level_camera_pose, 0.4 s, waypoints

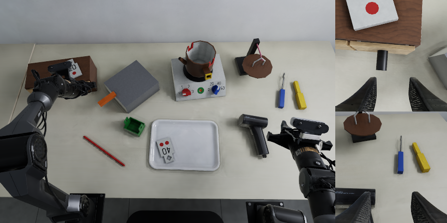R 362 662 245, 19 56 80, 98 -5 -20, 45. L -358 745 432, -4 89 46, 98 -6 20, 37. Camera 855, -3 91 41, 100 3 0
R590666311519556580598495480045 L411686358496589546598494520037

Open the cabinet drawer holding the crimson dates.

R583670302511562578599500486045 L407685358494589544599500515038
